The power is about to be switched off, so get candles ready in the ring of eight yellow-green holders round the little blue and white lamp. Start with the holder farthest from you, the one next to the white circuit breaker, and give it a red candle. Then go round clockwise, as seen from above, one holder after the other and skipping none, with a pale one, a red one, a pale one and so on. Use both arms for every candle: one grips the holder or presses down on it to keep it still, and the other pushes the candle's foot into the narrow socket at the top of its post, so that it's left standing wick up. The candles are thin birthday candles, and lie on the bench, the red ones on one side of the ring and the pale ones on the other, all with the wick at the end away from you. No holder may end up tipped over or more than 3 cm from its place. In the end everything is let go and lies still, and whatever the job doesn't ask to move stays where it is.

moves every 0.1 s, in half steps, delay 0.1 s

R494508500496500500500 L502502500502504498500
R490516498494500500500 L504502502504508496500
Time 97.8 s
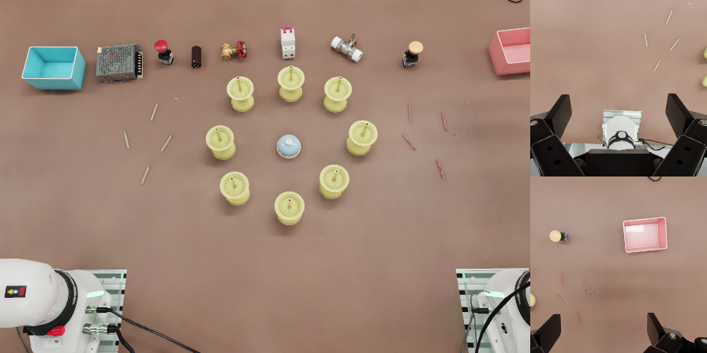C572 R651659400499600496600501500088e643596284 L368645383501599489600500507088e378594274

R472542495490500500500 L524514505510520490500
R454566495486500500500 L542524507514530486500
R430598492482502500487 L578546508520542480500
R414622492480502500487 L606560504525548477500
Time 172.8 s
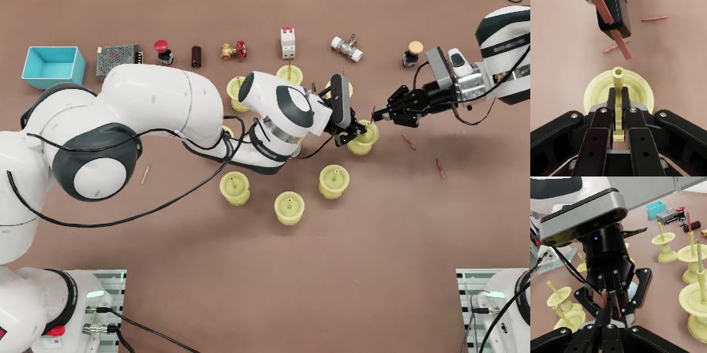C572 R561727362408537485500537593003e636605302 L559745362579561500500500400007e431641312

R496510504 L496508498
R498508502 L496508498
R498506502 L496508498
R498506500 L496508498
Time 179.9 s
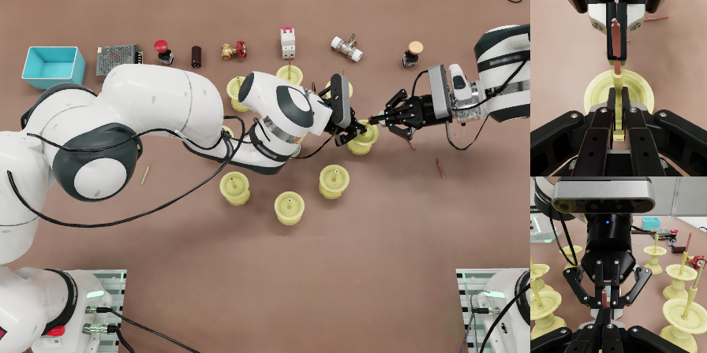C572 R561733363408538500500501600003e634604301 L559745363579561500500500400007e431641312

R500500496500502492529 L500502498498500500524
R494490494500502496518 L502494500498502500513
R492484492500500500506 L504480504
R494482494 L502482502
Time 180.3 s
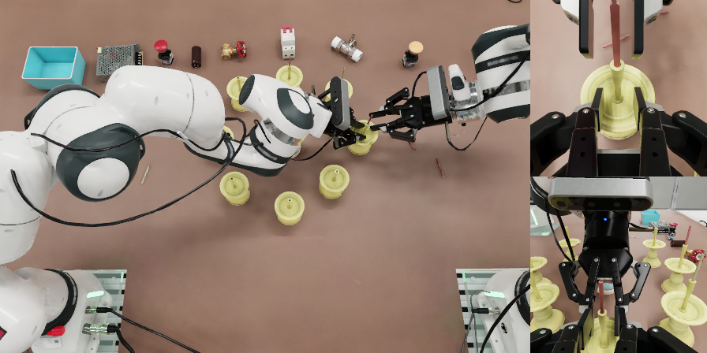C572 R561735363409542500500500600032e634604301 L559747362579562500500499400031e432642312

R498482496 L500482502
R500482496 L500484500
R502484496 L498488498
R502488496 L498490496
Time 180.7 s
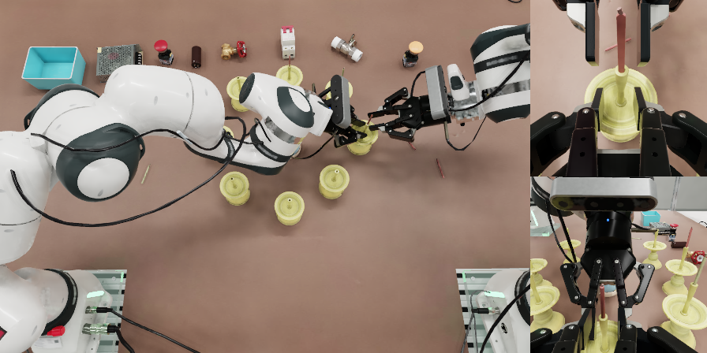C572 R561734363409542501501500600031e634604301 L560746363579561500500500400031e432642312

R500492496 L496494494
L496498494
R504500498 L488492494
R510502500 L478486495
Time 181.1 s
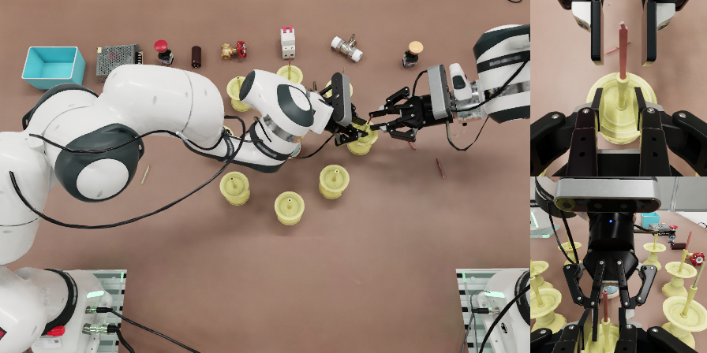C572 R561733362409542501501500600031e634603299 L560745363579561499500499400031e431641312

R524496499 L452468499500498504500
R538492499 L426452502498496504500
R552480485 L386446511490486514500
R563470467500498500500 L352444519481478522500
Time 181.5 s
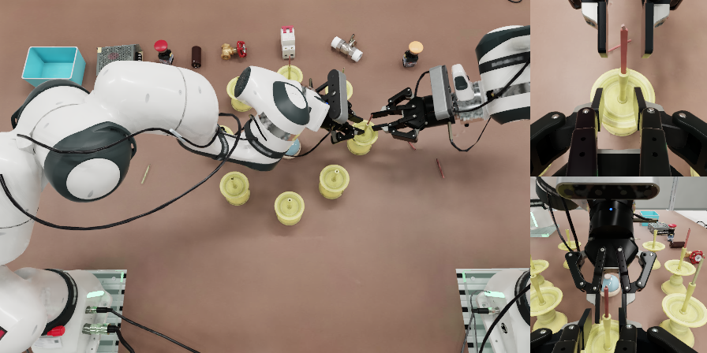C572 R562733362409542501502500600031e634603298 L557742363578562500500500400031e430638311

R543460437500490492500 L327454522475472529500
R518454412500484486500 L315466520471468535500
R480458398502478480500 L312480518469466537500
R455468393503476474500 L316492516469464539500
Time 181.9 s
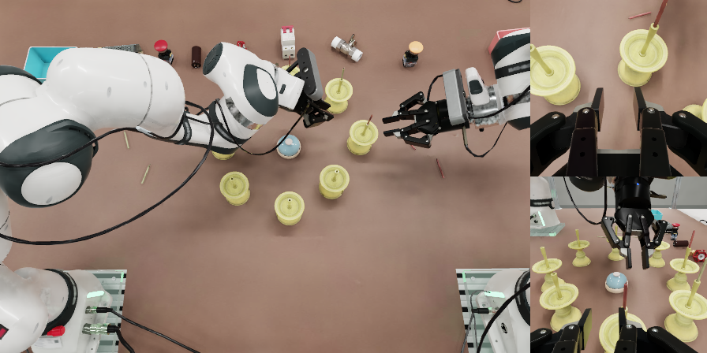C572 R567728355410545500500501600031e636598289 L533734371568573503517488402031e421621305

R438488399503476470500 L324502514469464539500
R432504406503478472500 L332506514471464537500
R438520427505480476500 L338512516471464537500
R443532443502484480500 L341516520471464537500
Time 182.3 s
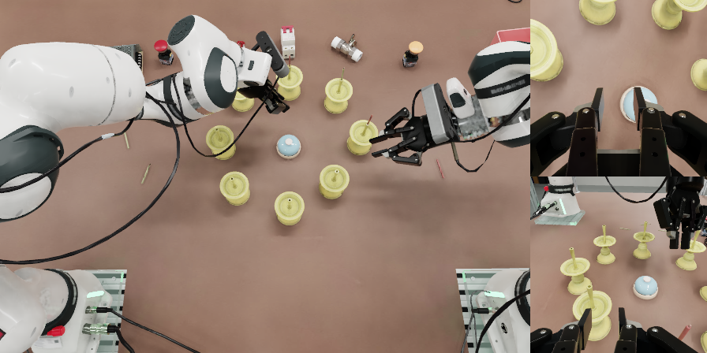C572 R557726340417555491490500599031e634594276 L505734376550587502540479411031e414612298

R453540465502490488500 L345520522471464537500
R456544479500494492500 L349520524471464537500
R466546491 L353524527471464535500
R470552499 L357526529471466535500
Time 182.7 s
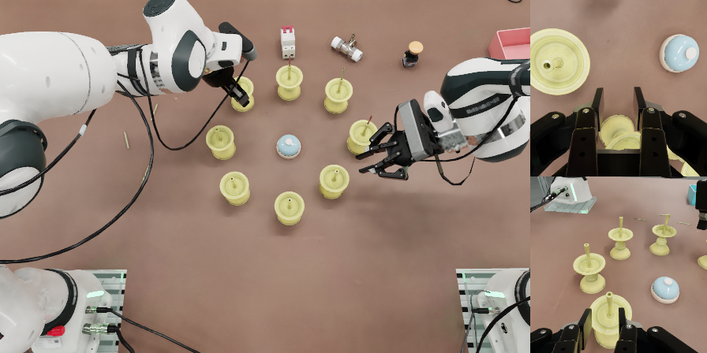C572 R551729332422561488485500599031e632594274 L478737381531595495563476426031e410609297

R476546505 L363528533471466535500
R478542511 L367532539471466537500
R478532515 L371540547471466537500
R478524517 L373550553469466537500
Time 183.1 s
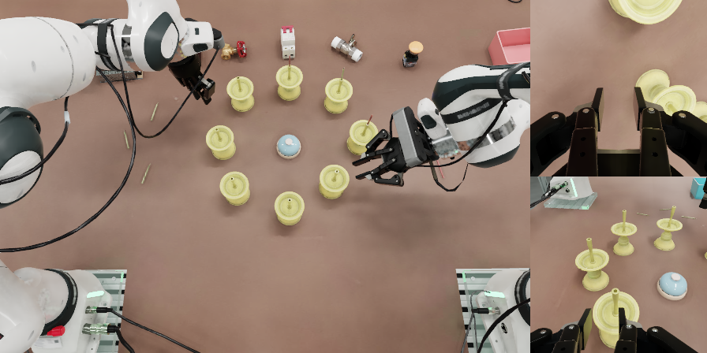C572 R550733330422562488486502599031e630595276 L452739384513598484581480445031e408610299

R480520518 L373560557469468537500
R480518518504496502500 L373566559469468537500
R482518516504496502500 L387568555473472533500
R482518516504496502500 L401568550475474529500
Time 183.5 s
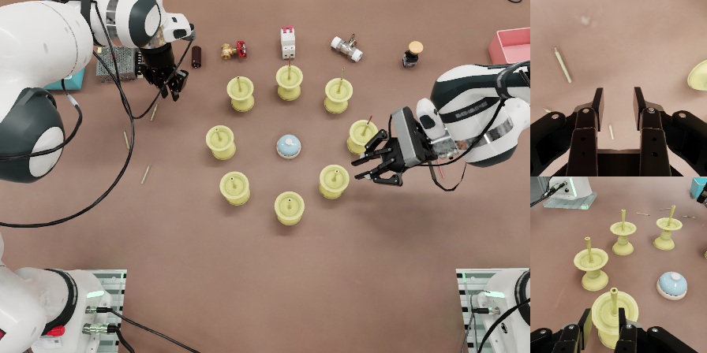C572 R549733330422562488486502599031e630595277 L432743388500596471593489464031e409615307

R484518512 L425564540481484522500
R488518508 L443560533486492514500
R494514502 L469552525492498506500
R498508500 L486544518
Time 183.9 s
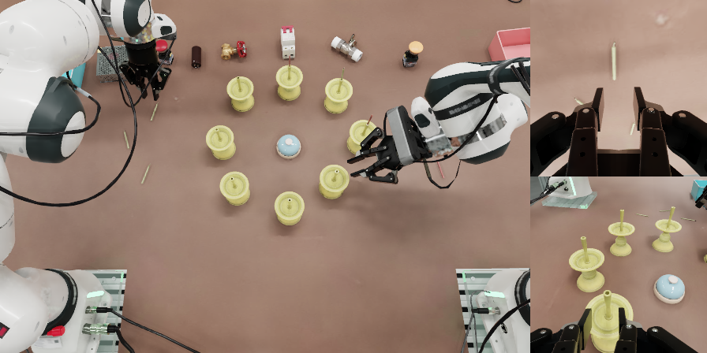C572 R547735332422561488484500599031e629596281 L416750392491591461598500478031e409625316

L500532512
R504494500 L508522510498506498500
R504492500 L512518512498506496500
R504492498 L512516512498506496500
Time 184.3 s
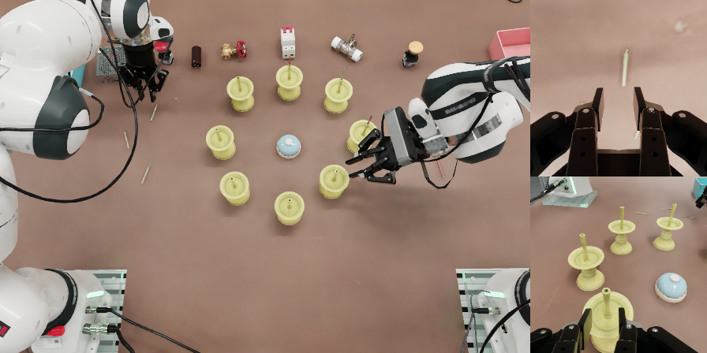C572 R547737332422561487484500599031e628597283 L413753393490591459598502480031e409628319

R504492498 L512516512498506496500
R504492498 L512518510498506496500
R504492498 L510518510498506496500
R504492498 L510516506498506496500
R504492498 L506510504498506496500
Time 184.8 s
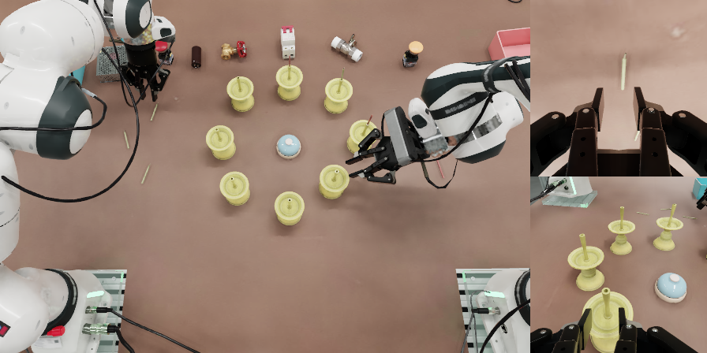C572 R547737333422561487484500599031e628597283 L413754394490591459598502479031e410629319

R504492498 L504504502
R504496496
R504498494 L500494500
R504500494 L500494498
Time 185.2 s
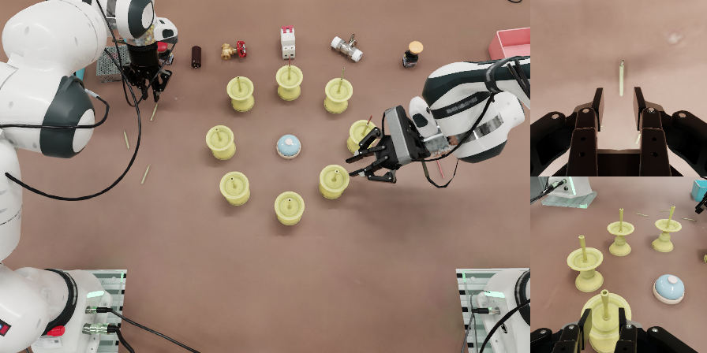C572 R547736333422561488484499599031e628597282 L414756394490590458597500477031e410631321

R502500496 L502496496
L502496496
L502496496
L500496496
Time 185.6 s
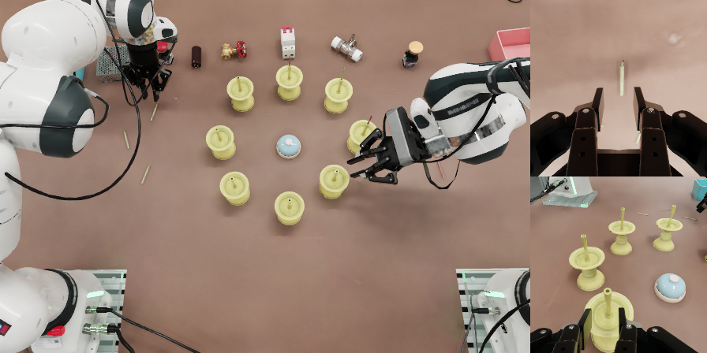C572 R547736332422562488484499599031e628597282 L414756394490590459597500476031e410631321

L500496496
L500496496
R494506500 L500502492
R488512500 L498506488
R476526497 L496520480
R466538493 L495530474
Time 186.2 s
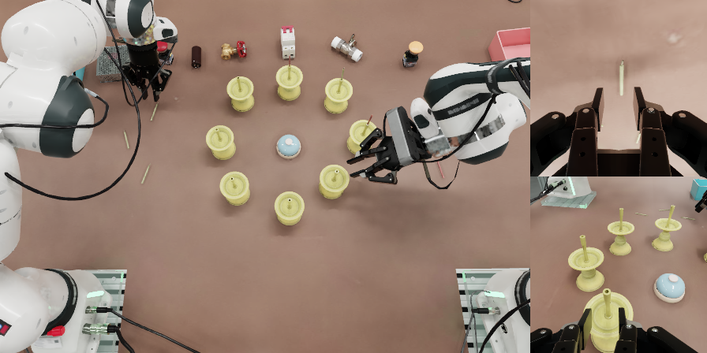C572 R547735332422561488485500599031e628597282 L414756394490590458597500476031e410631321

R466544493 L495532476
R464552497 L496534482
R464552503 L496532486
R466550507 L498528490
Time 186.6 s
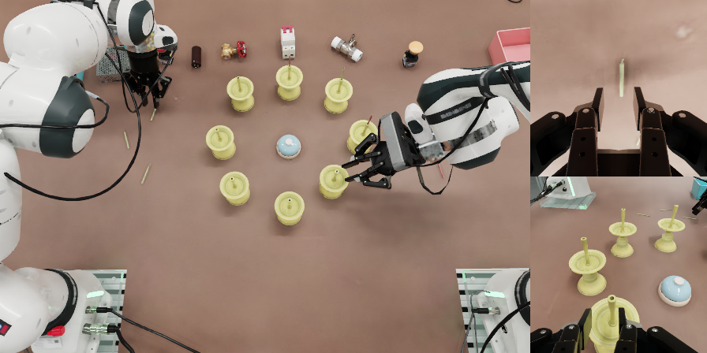C572 R544737330422561488486501599031e627597283 L413760391490590457597500477031e410631321

R470548509 L498526494
R472544509 L500524498
R472542509 L500524500
R478536507 L500522502
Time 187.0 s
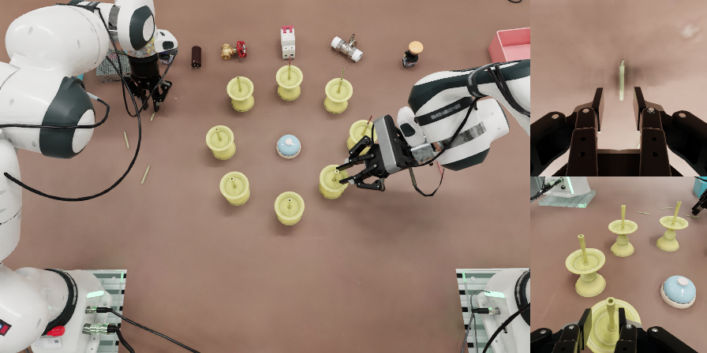C572 R541740330422561488486501599031e625599287 L413762389490590457597500477031e410631321

R482532508 L500520502
R486528508 L500520504
R488526508 L500520504
R488526508 L500520504
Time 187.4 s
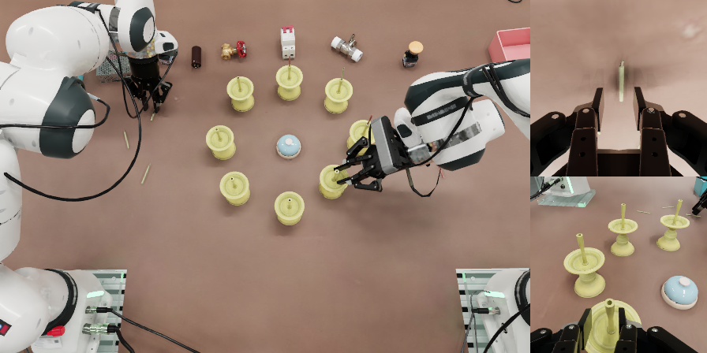C572 R540741330422561488485501599031e624600288 L413762389490590457597500476031e410631321

R488524506 L500520504
R492522504 L500518504
R496514502 L502516502
R498506502 L504512502
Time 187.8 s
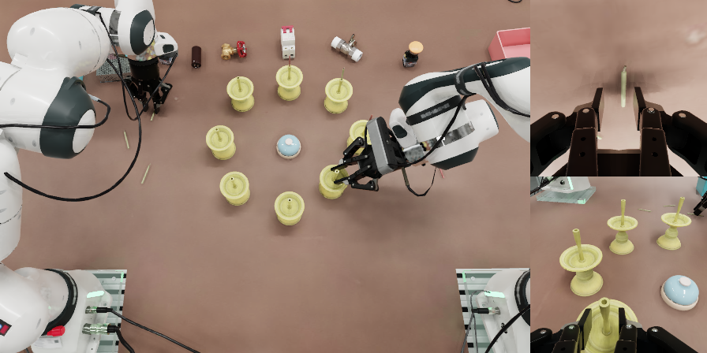C572 R538744331422561487484500599031e623601291 L412764389489590458597500476031e410631321

L504508502
R502492500 L506504502
R504492500 L506506502
R504492498 L506506502
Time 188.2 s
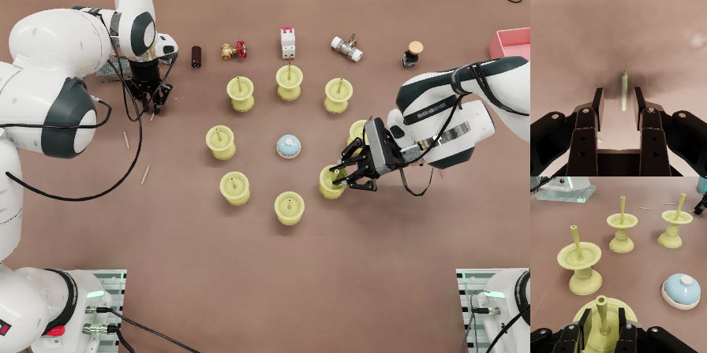C572 R538746331422561487484500599031e622602293 L412765389489590459597500476031e410632321

R504492498 L504506502
R504492498 L504506502
R504492498 L506506502
R504492498 L504506502
R504492498 L504506502
R504494498 L504506502
R504496496 L504506502
R504498496 L504506502
R504500496 L504506502
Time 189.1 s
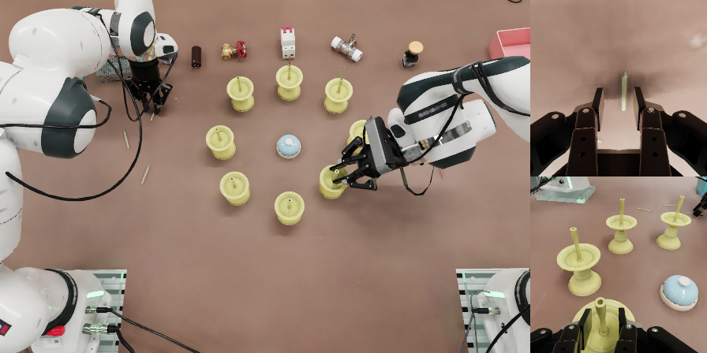C572 R538745331422561488484500599031e622602292 L412765389490590459597500476031e410632321

L504506502
L504506502
L504506502
L504506502
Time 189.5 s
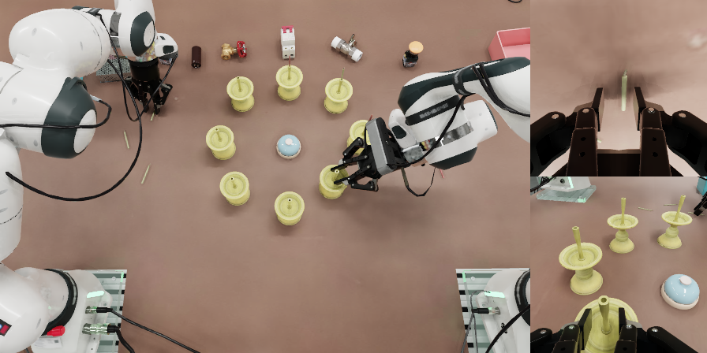C572 R538745331422562488484500599031e622602292 L412765389490590459597500477031e410632321

L504506502
L504504502
L504502502
R498500500498500500468 L504502502500500500468
R498500500498500500468 L504502502500500500468
R498500500498500500469 L504502502500500500469
R498500500500500500483 L504502500500500500486
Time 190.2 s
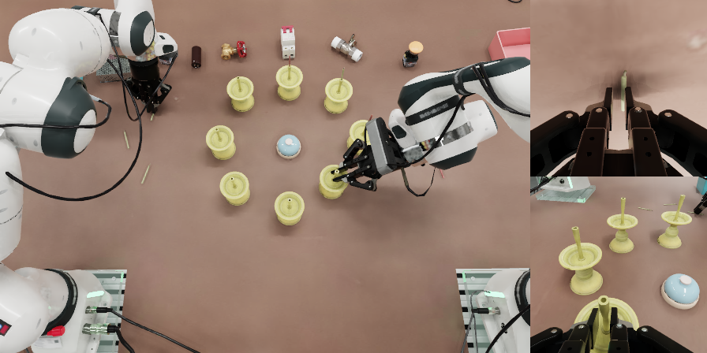C572 R538745331422562488484500599012e622602292 L412765389490591459597500477008e410632321

R498500500500498500492
R498500500500498500492
R498500500500498500492
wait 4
R498502500 L502492498
R500504500 L502480498
R500506500 L506450496
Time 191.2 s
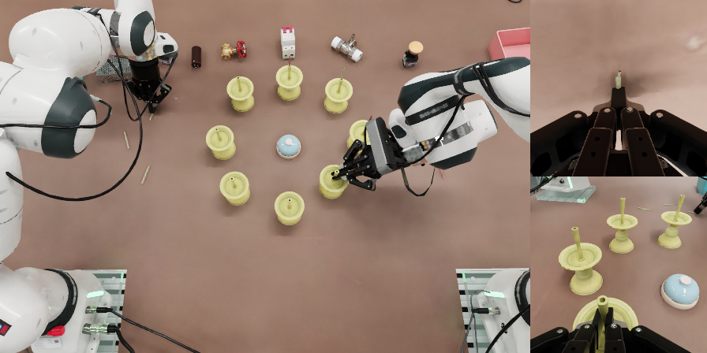C572 R538745331422562487484500599008e622602292 L413765389490591459597500477003e410632321

R500508500 L510420494
R500508500 L526380485504506490497
R500508500 L539346475506510482497
R500508500 L561334455511518470497
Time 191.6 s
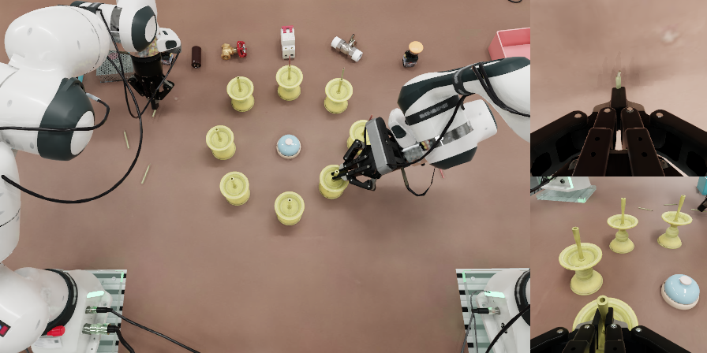C572 R538745331422562487484500599008e622602292 L417759391492592461597498475003e410628318

R500508500 L578336434513522462497
R500508500 L594358416515524454497
R500508500 L604380410517526452497
R500508500 L608404407519528450497
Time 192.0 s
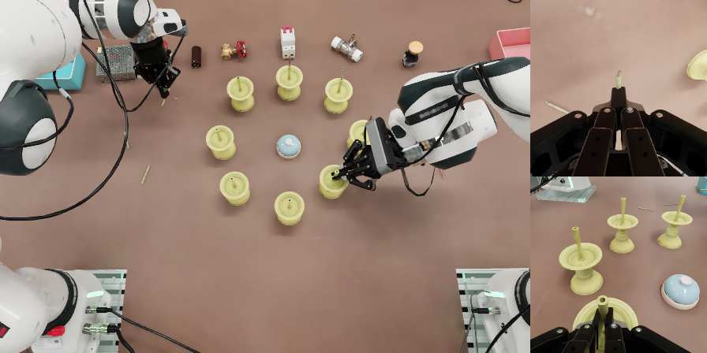C572 R538745331422562487484500599008e622602292 L432738386506594467591481463003e405614307

R500508500 L610420407521528450497
R500508500 L614432409521528450497
R500508500 L614440411521528452497
R500508500 L616448413523528453497
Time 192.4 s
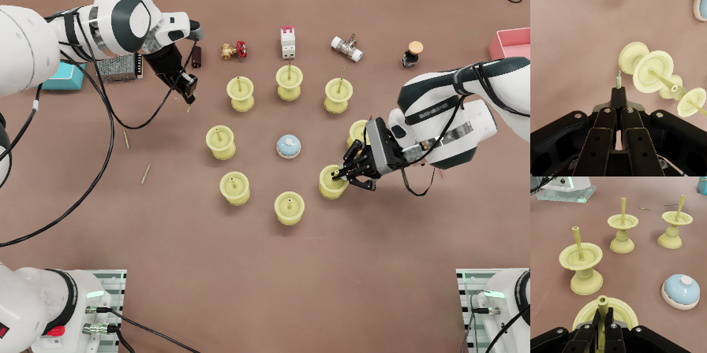C572 R538745331422561487484500599008e622602292 L452728375528593474577462448003e401604295

R500508500 L616452417523530453497
R500506500 L618458417523530453497
R502506500 L618462419523530453497
R502506500 L620466421523528453497
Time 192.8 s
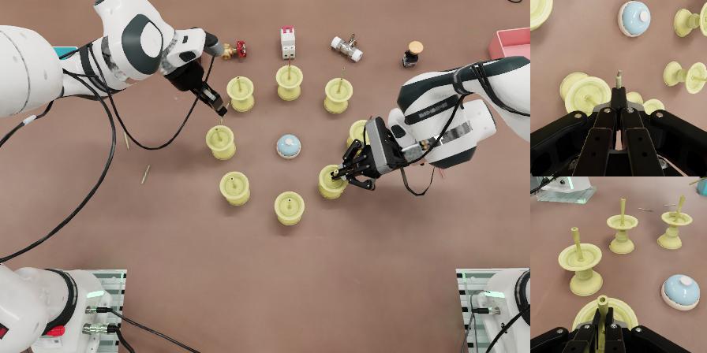C572 R538745331422561487484500599008e622602292 L474724364549585478556450433003e400601289

R502506498 L620470423523528453497
R502506498 L620476423525528453497
R502506498 L622480427525530455497
R502506498 L624490429525530455497
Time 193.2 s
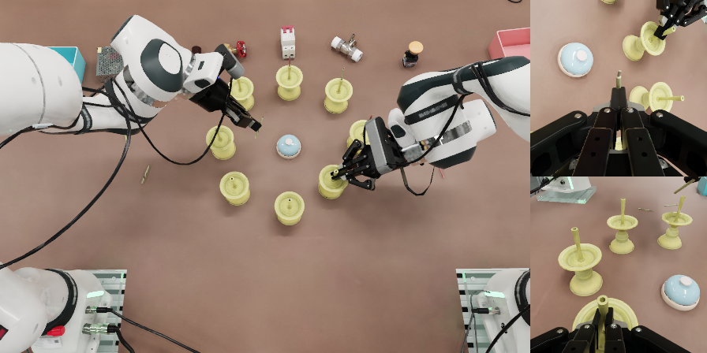C572 R538745331422561487484500599008e622602292 L495721353567571478531447421003e402601287

R502506498 L630498433523530455497
R502506498 L631506439523528455497
R502506498 L633508445521528454497
R502506498 L625508453519528456497
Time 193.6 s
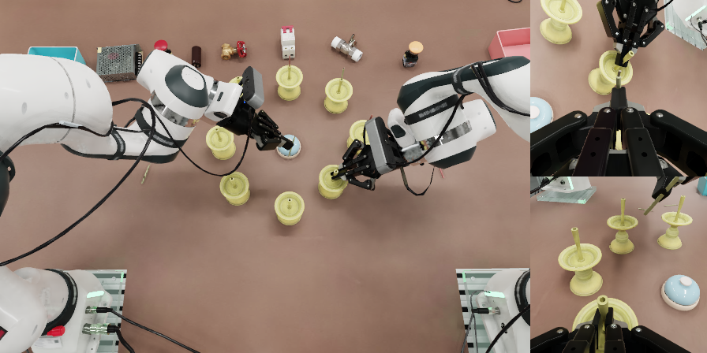C572 R538745331422561487484500599008e622602292 L514722341579556475507452412003e407604290

R502506498 L615506461517526458497
R502506498 L595506472511520468497
R502506498 L581504478509514476497
R502506498 L558500485504508484497
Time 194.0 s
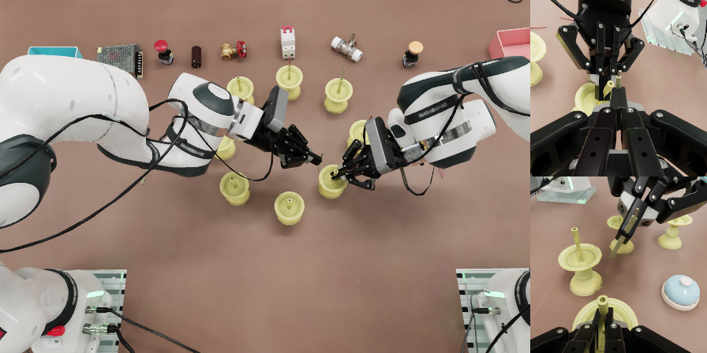C572 R538745331422561487484500599008e622602292 L529727333585544470489460409003e415611296

R502506498 L542494491502506490497
R502506498 L526486495502504492497
R504506498e490500496 L516480500502502494497
R504506498e490500496 L510476500502502494497
